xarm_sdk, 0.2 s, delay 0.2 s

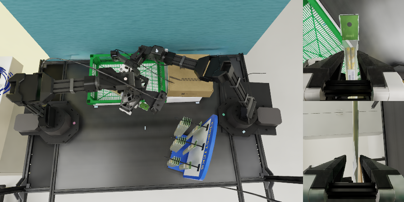R 74 119 232, -85 51 -13, 10 -8 -99, 23. L 27 54 237, 0 1 -100, -86 51 0, 21. Camera -251 1 1032, 33 -1 -95, -4 -100 0
right.set_servo_cartesian([73.9, 119.2, 232.2, -97.4, 0.8, 58.7])
right.set_gripper_position(342)
left.set_servo_cartesian([26.9, 53.5, 236.8, 179.7, 0.6, -120.9])
left.set_gripper_position(314)

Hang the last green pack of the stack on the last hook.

right.set_servo_cartesian([73.8, 119.1, 232.1, -97.4, 0.7, 58.7])
right.set_gripper_position(845)
left.set_servo_cartesian([-29.7, 61.5, 242.8, 181.8, -8.9, -120.9])
left.set_gripper_position(0)
